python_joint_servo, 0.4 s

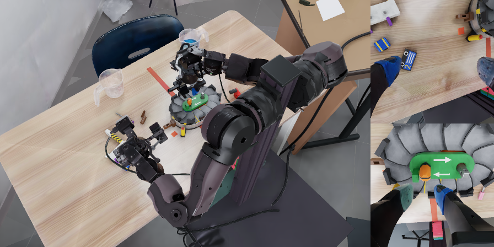R joints 50 -6 -43 54 23 -44 -87, 325 15 122, 0 -1 -100, -7 -100 1, 26. L joints 13 -47 -15 100 -69 -13 63, 245 253 148, 44 -38 -82, -14 -93 35, 92. Camera -261 462 1105, 43 -31 -85, -59 -81 0
right.servo_j([0.875, -0.112, -0.759, 0.939, 0.409, -0.775, -1.515])
right.gripper.move(0.026)
left.servo_j([0.219, -0.821, -0.256, 1.753, -1.200, -0.231, 1.104])
left.gripper.move(0.092)

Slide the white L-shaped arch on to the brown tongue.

right.servo_j([0.875, -0.112, -0.759, 0.940, 0.408, -0.775, -1.516])
left.servo_j([0.226, -0.808, -0.172, 1.837, -0.889, -0.263, 0.987])
left.gripper.move(0.093)
